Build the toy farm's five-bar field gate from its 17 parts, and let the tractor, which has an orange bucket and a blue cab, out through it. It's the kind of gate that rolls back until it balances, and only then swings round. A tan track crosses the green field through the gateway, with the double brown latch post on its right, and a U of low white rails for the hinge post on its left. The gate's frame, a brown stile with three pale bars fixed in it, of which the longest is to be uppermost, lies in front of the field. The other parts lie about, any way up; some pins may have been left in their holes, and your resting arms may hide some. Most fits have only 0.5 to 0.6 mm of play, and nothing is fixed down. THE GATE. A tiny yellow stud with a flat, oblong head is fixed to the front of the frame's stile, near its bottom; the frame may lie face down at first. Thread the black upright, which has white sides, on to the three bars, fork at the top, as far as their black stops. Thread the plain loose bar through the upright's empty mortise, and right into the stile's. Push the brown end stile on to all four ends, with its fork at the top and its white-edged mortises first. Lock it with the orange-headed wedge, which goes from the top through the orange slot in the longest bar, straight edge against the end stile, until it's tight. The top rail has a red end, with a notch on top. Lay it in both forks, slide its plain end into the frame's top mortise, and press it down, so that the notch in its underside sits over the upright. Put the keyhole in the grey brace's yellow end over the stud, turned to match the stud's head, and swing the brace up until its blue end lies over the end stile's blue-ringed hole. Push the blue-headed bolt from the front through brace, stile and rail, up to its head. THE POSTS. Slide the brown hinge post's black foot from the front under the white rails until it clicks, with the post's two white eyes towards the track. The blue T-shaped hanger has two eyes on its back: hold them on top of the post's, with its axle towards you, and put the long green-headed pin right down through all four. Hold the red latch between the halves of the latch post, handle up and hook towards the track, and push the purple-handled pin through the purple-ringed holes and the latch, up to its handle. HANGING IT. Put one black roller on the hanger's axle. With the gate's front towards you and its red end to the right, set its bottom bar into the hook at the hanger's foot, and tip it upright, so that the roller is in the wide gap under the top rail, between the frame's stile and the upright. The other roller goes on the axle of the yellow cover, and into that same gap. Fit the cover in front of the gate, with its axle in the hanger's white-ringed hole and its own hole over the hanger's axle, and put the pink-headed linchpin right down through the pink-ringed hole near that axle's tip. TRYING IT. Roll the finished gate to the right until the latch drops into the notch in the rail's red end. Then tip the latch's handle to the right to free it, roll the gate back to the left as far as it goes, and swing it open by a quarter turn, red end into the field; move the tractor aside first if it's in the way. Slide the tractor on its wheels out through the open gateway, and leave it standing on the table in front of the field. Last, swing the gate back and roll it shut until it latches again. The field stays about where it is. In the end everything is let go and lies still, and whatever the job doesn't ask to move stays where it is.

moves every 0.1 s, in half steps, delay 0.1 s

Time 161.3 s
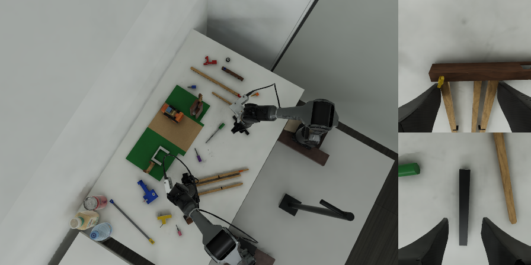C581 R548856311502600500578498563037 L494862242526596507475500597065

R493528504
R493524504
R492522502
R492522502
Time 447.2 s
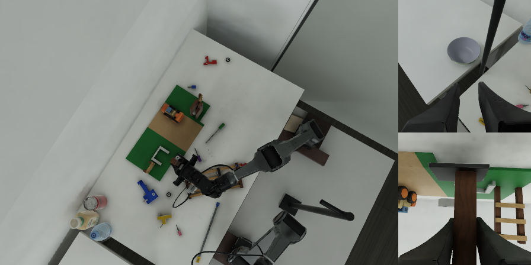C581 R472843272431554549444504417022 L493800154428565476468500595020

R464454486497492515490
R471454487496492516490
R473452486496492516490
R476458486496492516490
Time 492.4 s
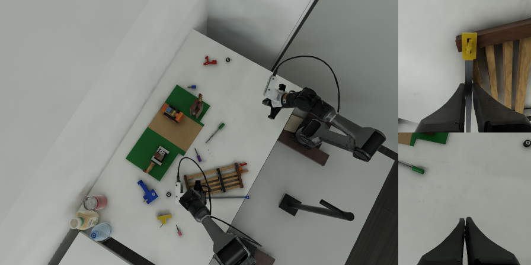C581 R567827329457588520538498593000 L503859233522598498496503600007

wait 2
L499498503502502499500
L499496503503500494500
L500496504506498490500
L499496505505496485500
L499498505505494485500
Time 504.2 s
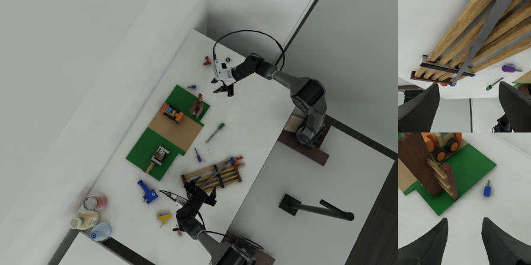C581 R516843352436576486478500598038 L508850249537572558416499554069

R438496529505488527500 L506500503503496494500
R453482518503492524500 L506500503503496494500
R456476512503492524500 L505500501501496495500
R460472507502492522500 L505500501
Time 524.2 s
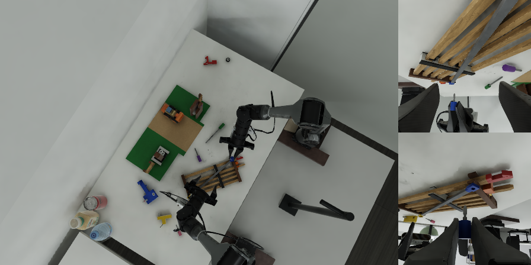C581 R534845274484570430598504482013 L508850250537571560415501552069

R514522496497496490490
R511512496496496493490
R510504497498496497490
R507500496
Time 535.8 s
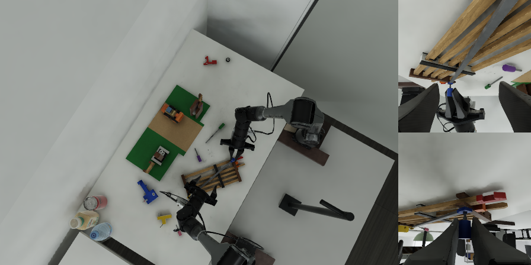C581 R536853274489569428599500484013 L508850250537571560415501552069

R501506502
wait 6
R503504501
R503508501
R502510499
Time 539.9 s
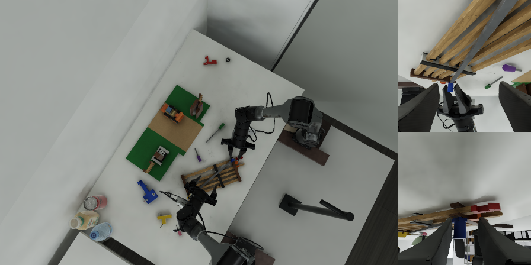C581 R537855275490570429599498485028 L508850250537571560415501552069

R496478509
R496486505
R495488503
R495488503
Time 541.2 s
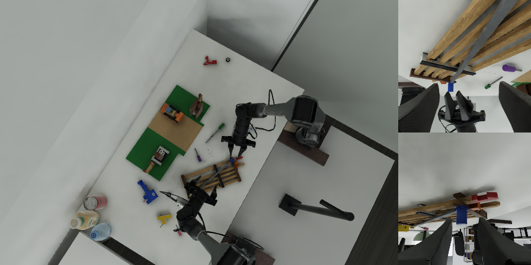C581 R537852277490569428599498484030 L508850250537571560415501552069

R484482563503522498505
R477486576506528499500
R478492573506528499500
R480494577504530500500
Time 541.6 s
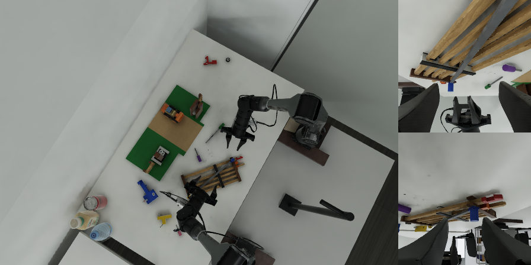C581 R534849287482570431596498472037 L508850250537571560415501552069

R481494583504534500500
R483496582506534499500
R485498585507534500500
R485500588507536500500
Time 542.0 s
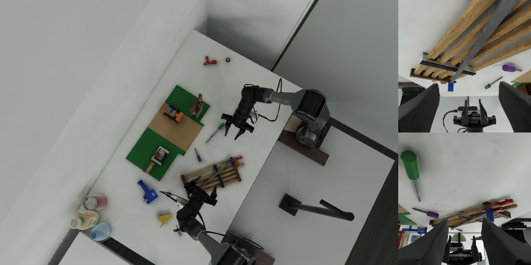C581 R532847299471571436590497457037 L508850250537571560415501552069

R487502584507534500500
R486504575507532500500
R487506565507528500500
R487508556505526501500
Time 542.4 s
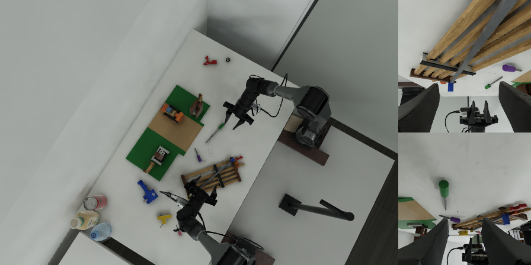C581 R531847311462572443582497442037 L508850250537571560415501552069

R486508548505522501500
R484512528505516501500
R482516513503510501500
R481520504503508501500
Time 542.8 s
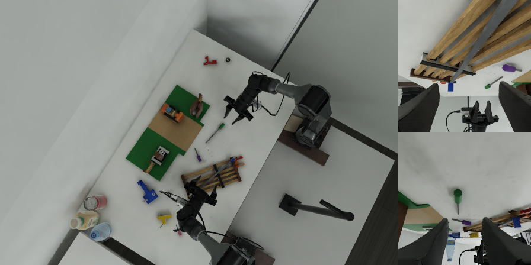C581 R530847316457573447577498436037 L508850250537571560415501552069

R481522499
R481524499
R484524496
R486522496
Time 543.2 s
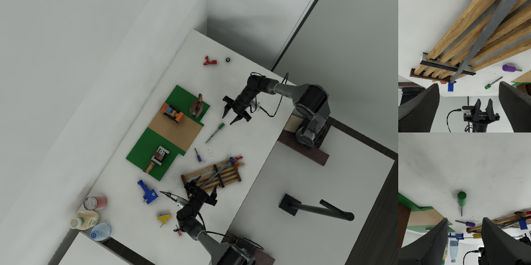C581 R529849316456573448575498434037 L508850250537571560415501552069

R490518499
R494514501
R497514502
R497514502
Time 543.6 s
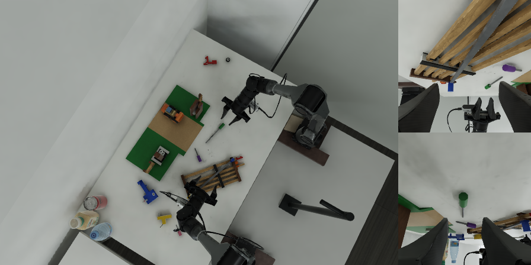C581 R528850315456573448575498434037 L508850250537571560415501552069

R498512501
R498506501
hold
hold
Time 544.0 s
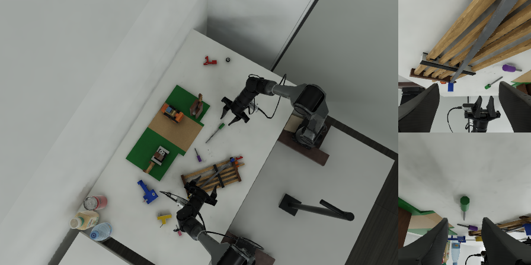C581 R527852316455574449574499433037 L508850250537571560415501552069

hold
R495512496501498502500
R490522492
R492520491
R493520492
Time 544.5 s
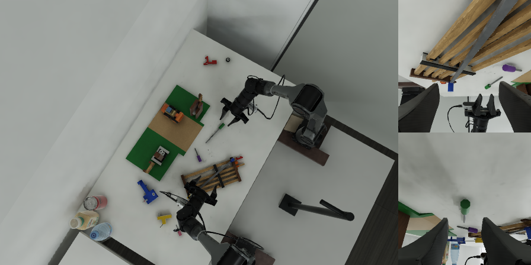C581 R526854315455574449575500434037 L508850250537571560415501552069

R491518493
R491518493
R494514494
R494512494
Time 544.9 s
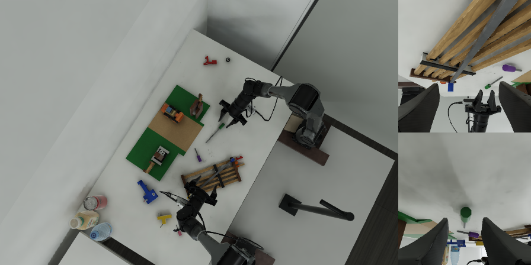C581 R525857314455574450575500433037 L508850250537571560415501552069

R496512493
R496514493
R496512493
R497508495
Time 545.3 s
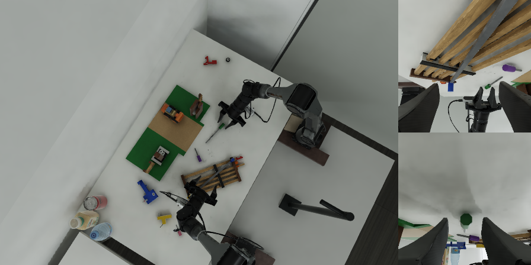C581 R524860313455574450574500433037 L508850250537571560415501552069

hold
hold
hold
R502496499498498501463
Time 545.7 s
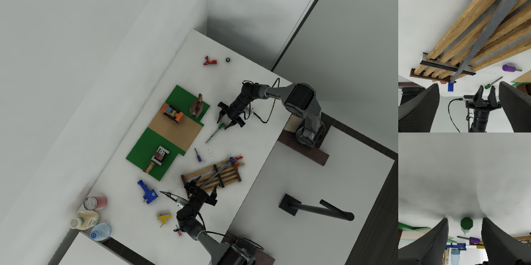C581 R524860313455574450574500433037 L508850250537571560415501552069

R502496499498498501463
R502498496498498501478
R502498496498498501489
R502498496498498501489
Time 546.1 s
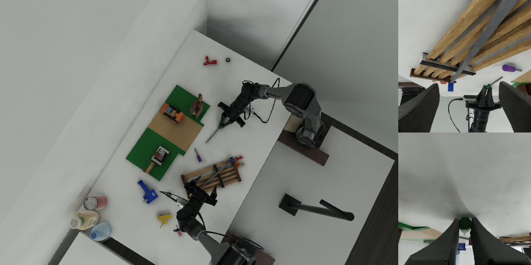C581 R524860313455574450575500434012 L508850250537571560415501552069

R501498497497498499489
R501498497
hold
hold
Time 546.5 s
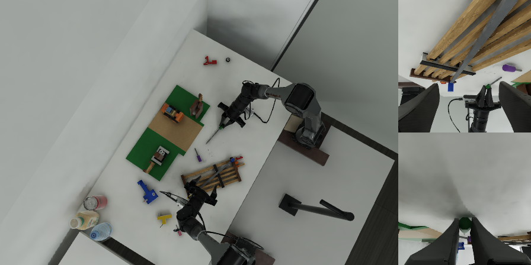C581 R524860312455573449575500434012 L508850250537571560415501552069

hold
hold
hold
hold
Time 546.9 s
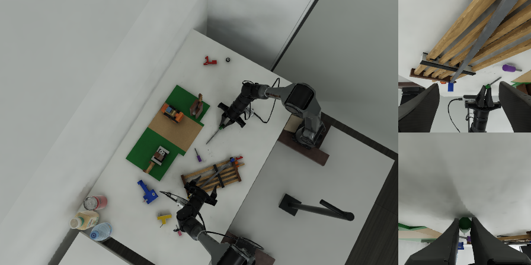C581 R524860312456573448576499435012 L508850250537571560415501552069

hold
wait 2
R502476499
R502454499498500501490
R499418494501494506490
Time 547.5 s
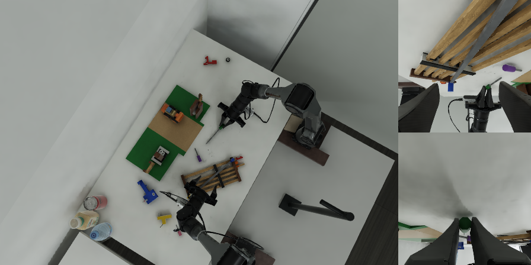C581 R524859312456573448576499435012 L508850250537571560415501552069

R493392488505486513490
R498390480512476516490
R504400472519468517490
R510430473520468514490
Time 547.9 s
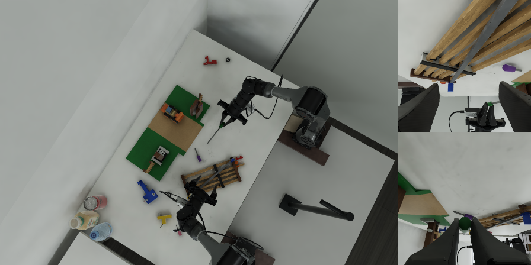C581 R524844310456572446581505442012 L508850250537571560415501552069

R509454476519472512490
R506468483516478511490
R503472485516480511490
R506470483520472514490
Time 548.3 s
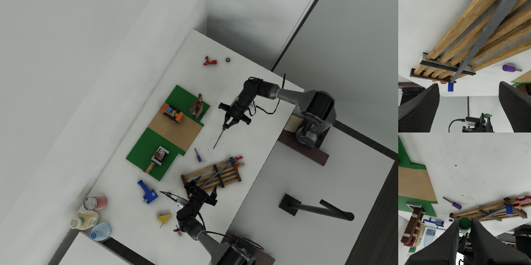C581 R527836306462575446589514456012 L508850250537571560415501552069

R510470478524466516490
R514472476526462517490
R514476476529460518490
R512480481529460518490
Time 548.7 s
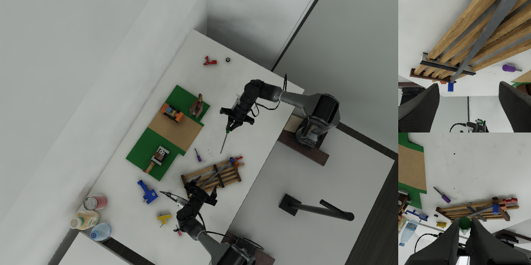C581 R530832302468579447595522477012 L508850250537571560415501552069

R510484482529460518490
R510488485528460516490
R510490485528458516490
R509492488528458516490
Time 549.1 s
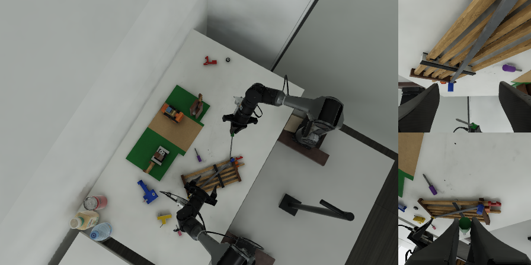C581 R534830299476584452596529503012 L508850250537571560415501552069

R507494489527458519490
R507496491527458519490
R505496492527458519490
R506498494526458517490
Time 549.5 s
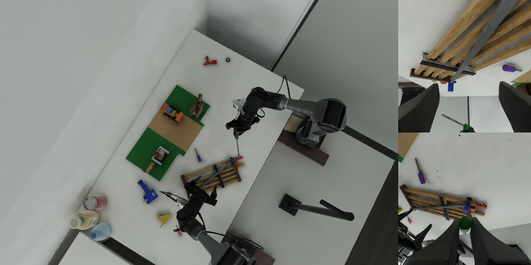C581 R539829296483589457590532531012 L508850250537571560415501552069

R504500495526458517490
R502500496526456517490
R501500497526456517490
R500500500526456517490
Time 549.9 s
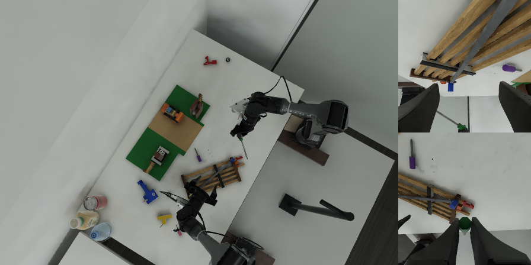C581 R543830295488593464577531555012 L508850250537571560415501552069

R500500500526456517490
R499500503526454517490
R498502504526454517490
R498504504525454515490
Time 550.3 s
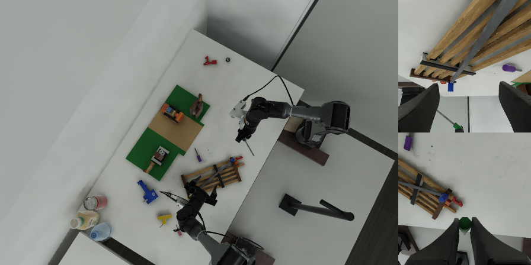C581 R545830294492596472562527574012 L508850250537571560415501552069

R498504504525454515490
R497504506524454514490
R497504506524454514490
R498506508525452511490
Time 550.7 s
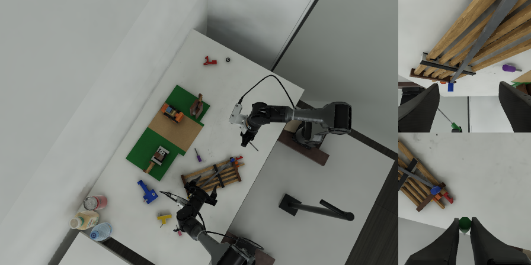C581 R548830294494598481540520589012 L508850250537571560415501552069

R498506508525452511490
R498506508525452511490
R498506508525450511490
R495506508518466508490
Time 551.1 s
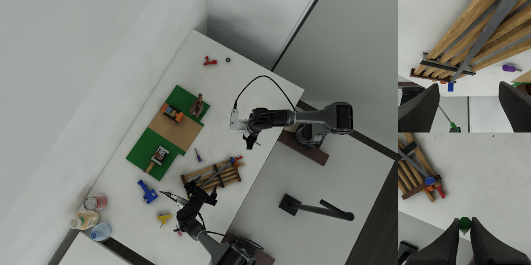C581 R550830294494599491512510599012 L508850250537571560415501552069

R491506508511480507490
R490506506509492507490
R490506506506494506490
R490506506506496506490
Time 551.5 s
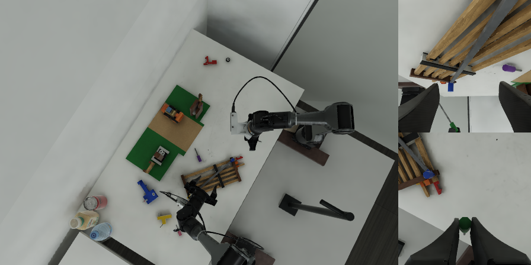C581 R550829295494600495502506600012 L508850250537571560415501552069

R488508507504496507490
R487506505504498507490
R488504503503498505490
R487500501501500506490
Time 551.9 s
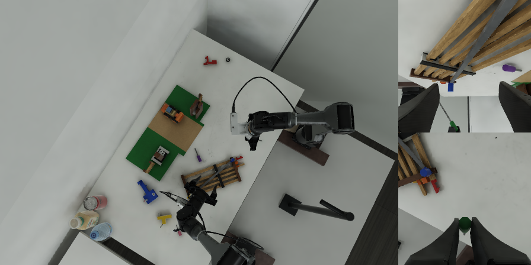C581 R551830295494600496500504600012 L508850250537571560415501552069

R491500501
R493500500
hold
hold
